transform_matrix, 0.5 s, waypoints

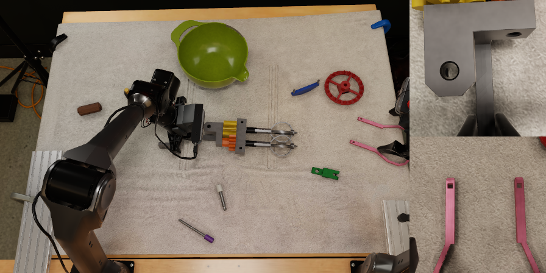R 332 -363 63, 19 45 -87, 92 -40 0, 97. L 349 112 19, -4 -42 -91, -100 9 0, 12. Camera -33 17 968, 37 6 -93, 0 -100 -7
right matrix: 0.354 0.915 0.193 0.332 0.799 -0.403 0.446 -0.363 0.486 -0.003 -0.874 0.063; gripper: 0.097
left matrix: -0.076 -0.996 -0.038 0.349 -0.906 0.085 -0.415 0.112 0.417 0.003 -0.909 0.019; gripper: 0.012

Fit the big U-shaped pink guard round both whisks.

right matrix: 0.354 0.915 0.193 0.339 0.799 -0.403 0.446 -0.351 0.486 -0.004 -0.874 0.042
left gripper: 0.000
